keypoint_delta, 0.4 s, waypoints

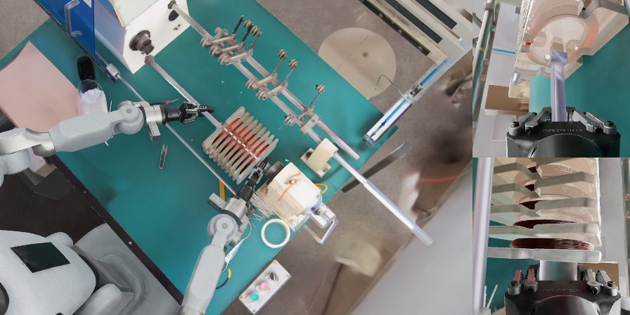R 100 1355 323, 48 33 81, 23 -94 24, 52. L -84 1359 520, 92 31 23, -25 93 -25, 20. Camera 1407, 0 97 25, 100 0 0

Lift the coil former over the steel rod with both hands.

R501493503511454512491532490 L503495501507476505496513495
